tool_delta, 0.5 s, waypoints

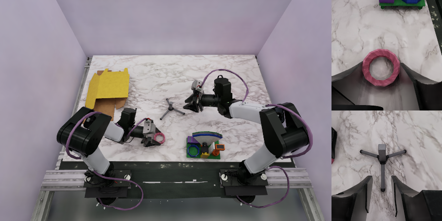R 105 736 442, -91 33 24, 26 0 97, 33. L -29 825 297, 95 29 -5, -6 0 -100, 56. Camera 848, 0 88 48, 100 0 0

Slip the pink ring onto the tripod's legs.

R502500500499499500501 L521506490500496489459
